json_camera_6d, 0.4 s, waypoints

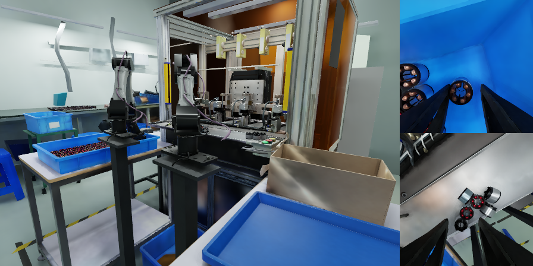R -29 -90 1170, 26 91 31, 32 22 -92, 49. L -351 76 1306, 34 85 41, 57 16 -81, 48. Camera 376, 0 -98 -21
{"right": {"position": [-0.029, -0.090, 1.170], "rotation": [0.910, -0.340, 0.236, 0.321, 0.220, -0.921], "gripper": 0.049}, "left": {"position": [-0.351, 0.076, 1.306], "rotation": [0.750, -0.506, 0.427, 0.567, 0.159, -0.808], "gripper": 0.048}}

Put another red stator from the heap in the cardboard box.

{"right": {"position": [-0.037, -0.079, 1.167], "rotation": [0.914, -0.315, 0.257, 0.328, 0.198, -0.924], "gripper": 0.049}, "left": {"position": [-0.351, 0.076, 1.306], "rotation": [0.749, -0.507, 0.426, 0.567, 0.158, -0.809], "gripper": 0.049}}
